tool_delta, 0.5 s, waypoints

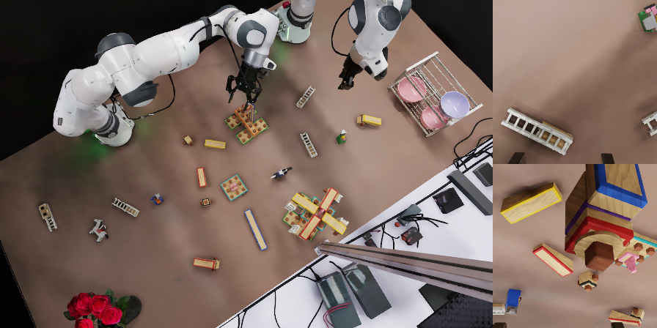R -39 1058 491, -33 69 -65, 89 1 -45, 65. L 378 1025 574, -6 100 -2, -16 -3 -99, 49. Camera 1329, 0 97 23, 100 0 0

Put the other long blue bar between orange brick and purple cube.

R503509501501503501501 L512501498503503499499
